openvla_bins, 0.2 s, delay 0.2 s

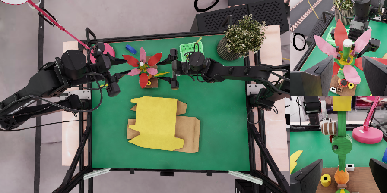R 65 -120 718, -93 2 37, 0 -100 6, 58. L -69 -106 548, 85 -26 47, 34 93 -10, 34. Camera 854, -12 -4 -99

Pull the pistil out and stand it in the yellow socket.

112 131 130 129 122 126 187 145 124 137 129 124 126 116
